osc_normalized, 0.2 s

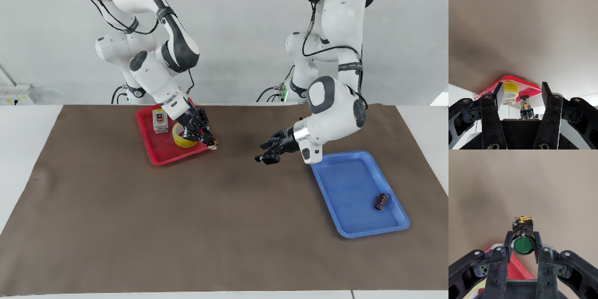R 460 -62 159, 13 53 -84, 94 -34 -7, 31. L 529 125 160, -20 -61 -77, 91 -40 8, 57. Camera 1043 -24 889, -59 3 -81, 2 100 2

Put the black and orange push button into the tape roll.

[-0.243, -0.185, -0.117, -0.261, 0.149, -0.196, 1.00, 0.098, 0.353, -0.073, 0.103, -0.152, -0.338, -0.30]
